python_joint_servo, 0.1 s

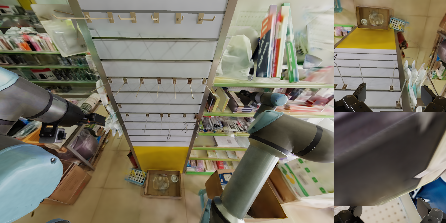R joints 50 -43 67 -172 -56 5, 876 -643 103, 89 -1 -45, 20 91 37, 87. L joints 73 -126 112 -104 -82 -16, 378 337 269, 48 1 -88, -2 100 0, 88. Camera 75 27 615, 74 0 -67, 0 -100 1
right.servo_j([0.874, -0.743, 1.178, -3.005, -0.982, 0.089])
right.gripper.move(0.087)
left.servo_j([1.268, -2.199, 1.960, -1.817, -1.425, -0.274])
left.gripper.move(0.088)

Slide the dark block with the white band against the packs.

right.servo_j([0.902, -0.764, 1.220, -3.025, -0.984, 0.099])
right.gripper.move(0.088)
